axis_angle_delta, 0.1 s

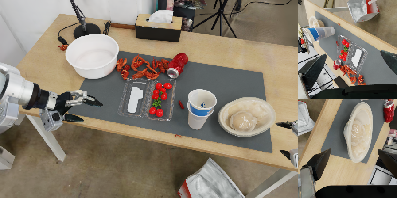R 519 -376 140, 60 37 -71, 60 38 70, 90. L 462 199 188, 30 -65 -70, -21 67 -71, 98. Camera 146 -35 749, 58 11 -81, 19 -98 0

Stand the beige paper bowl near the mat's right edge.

right position: -0.2 -0.4 0.3; rotation: -0.29 0.09 -0.95 0.5; gripper: 9.9
left position: 0.0 0.0 0.0; rotation: 0.32 0.25 0.91 0.1; gripper: 9.9
